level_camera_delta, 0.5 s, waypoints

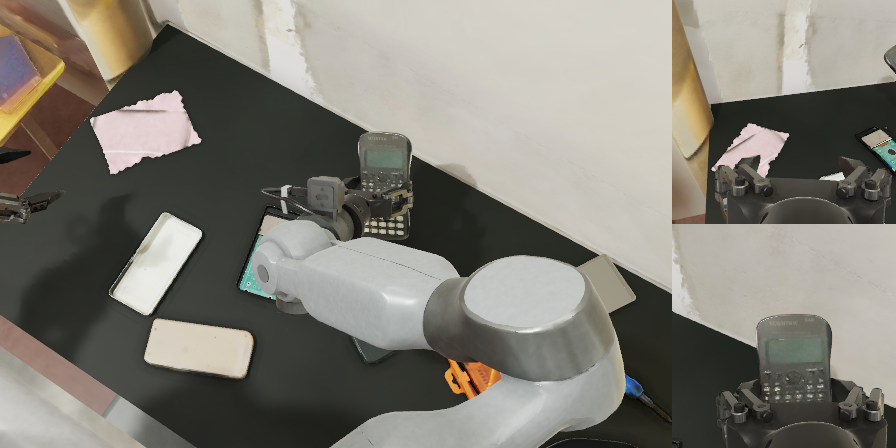R 74 980 463, 38 65 65, 92 -31 -23, 83. L -414 893 436, 61 59 53, 68 -4 -73, 89. Camera 1117, 0 93 37, 100 0 0

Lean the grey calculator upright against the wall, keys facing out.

R487520580560523507479
